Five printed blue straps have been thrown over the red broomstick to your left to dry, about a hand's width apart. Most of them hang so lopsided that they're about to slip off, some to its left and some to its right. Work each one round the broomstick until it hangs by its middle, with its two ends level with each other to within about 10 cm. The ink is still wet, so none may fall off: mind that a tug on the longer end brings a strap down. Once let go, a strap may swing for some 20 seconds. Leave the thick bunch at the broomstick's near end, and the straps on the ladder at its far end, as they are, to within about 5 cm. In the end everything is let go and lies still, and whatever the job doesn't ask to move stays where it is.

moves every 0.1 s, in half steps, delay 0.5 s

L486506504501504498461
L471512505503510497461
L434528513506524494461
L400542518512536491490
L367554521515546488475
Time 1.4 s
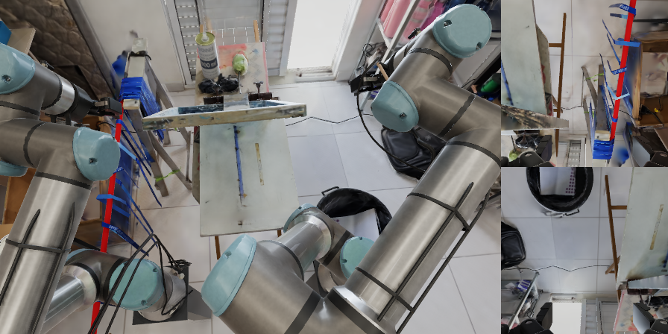C560 R574643385497588547400500493088 L402647372495590544400500490088

L345562524517552487490
L332568526520558486500
L325572528522560485500
L341590535523564483500
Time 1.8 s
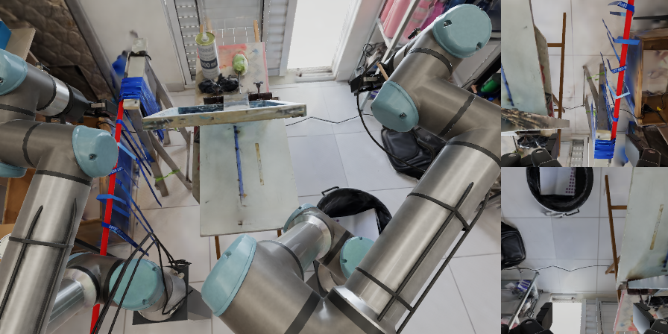C560 R574643385497588547400500493088 L397649373500589545400501496060

L358608541526568481500
L388632548526570481500
L413650554526572480500
L433662557526574480500
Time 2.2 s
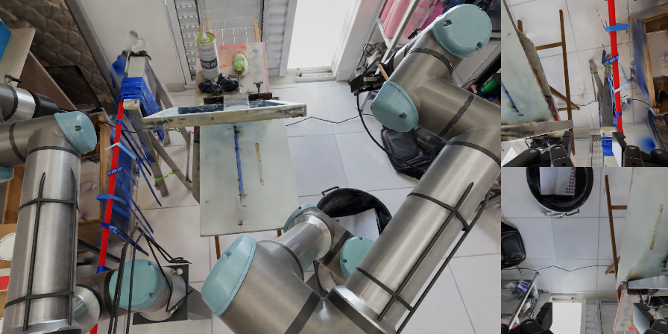C560 R574643385497588547400500493088 L379657377515586548402507519049

L445670559526574480500
L452674559526574480500
L453676560526574480500
L455678561524576479500
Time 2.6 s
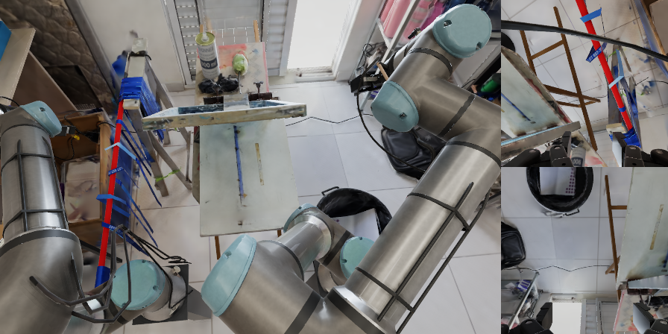C560 R574643385497588547400500493088 L364671382536580548412511547049

L455678561524576479500
L455678561524576479500
L457680561524576479500
L459668556524570479500
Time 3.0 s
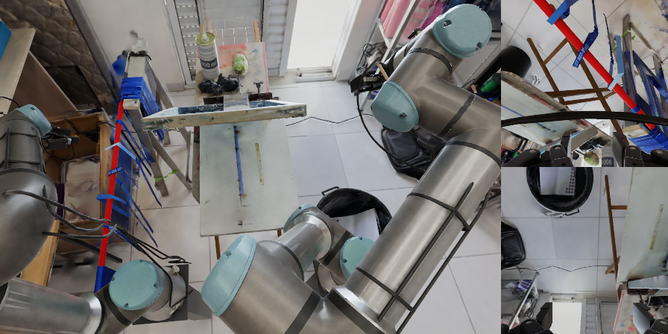C560 R574643385497588547400500493088 L357691389557571541433512573049

L462658553522566480500
L473628541516554484500
L478600533513542488500
L486564521509528493500
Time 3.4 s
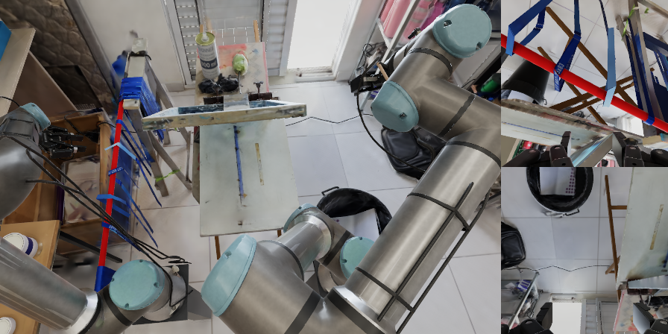C560 R574643385497588547400500493088 L352712396574562526460508591049

L492538512506516496500
L495520507503508497500
L499510504
L501506503
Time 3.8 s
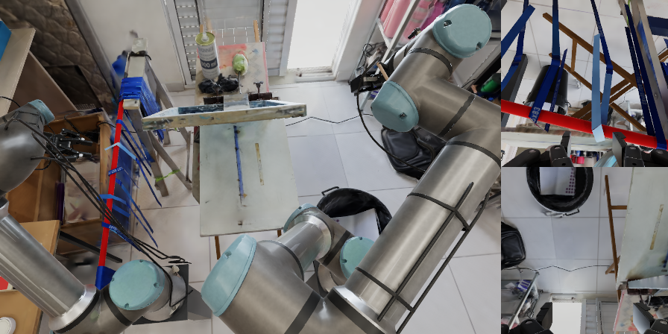C560 R574643385497588547400500493088 L347730402583555511485502599049

hold
hold
hold
hold
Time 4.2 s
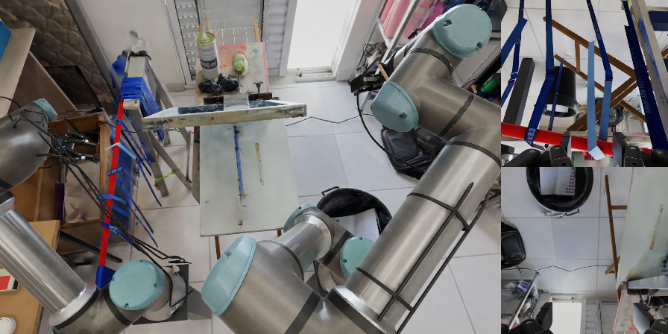C560 R574643385497588547400500493088 L346734404585553507492500600049

hold
hold
L518510502
L539520503
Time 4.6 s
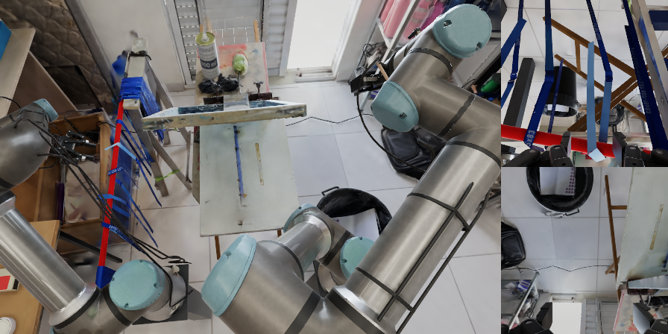C560 R574643385497588547400500493088 L347735404585553507492500600049

L568536505
L591544507
L587542505
L576536506
L552524503499500502460
L532514501499500502460
L517506500499500502460
L508502501
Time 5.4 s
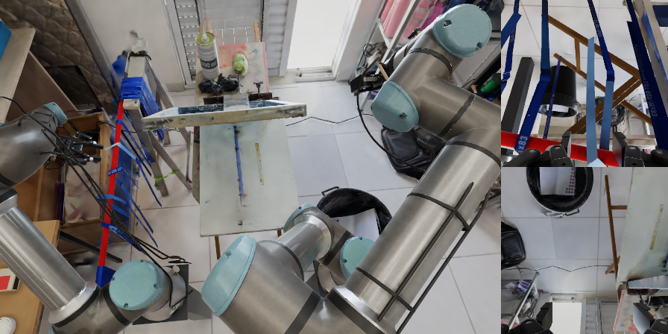C560 R574643385497588547400500493088 L355740405585553506492500600049

L504500499500500500464
L502498501500500500479
L500498500500500500491
L500498500500500500490
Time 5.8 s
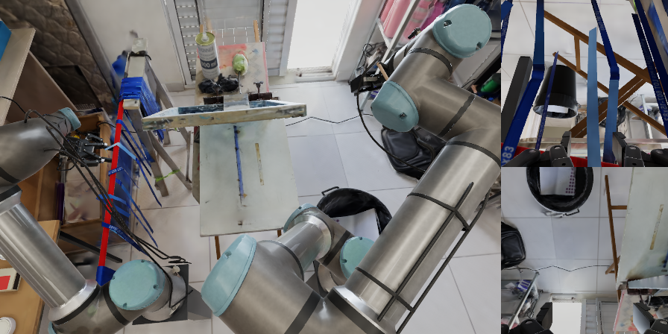C560 R574643385497588547400500493088 L361743405585553506492501600036

L500498500500500500492
L500508500501502498492
L501516498501504498492
L503538499499508496492
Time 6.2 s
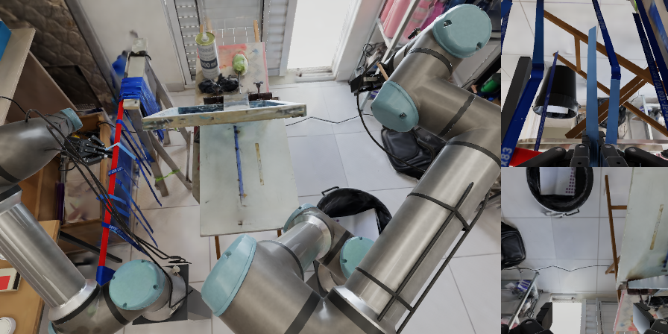C560 R574643385497588547400500493088 L362743405585553506492501600008

L503560499500512494492
L504580499499516491492
L504592499500518489492
L505600498500518489492
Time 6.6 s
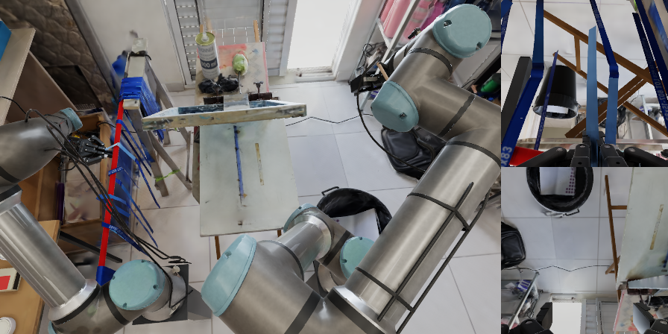C560 R574643385497588547400500493088 L362743405585553506493500600008

L505604498500520489492
L505606498498520489492
L507606498498520487492
L507606498498520487492
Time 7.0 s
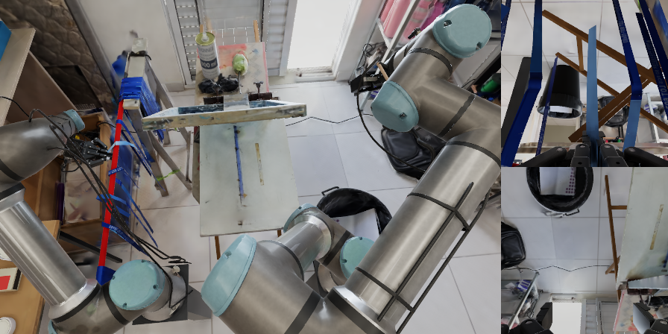C560 R574643385497588547400500493088 L362750405586551502498501600008

L508606496498520487492
L508606496500520487492
L506606496500520487492
L506606496500520487492
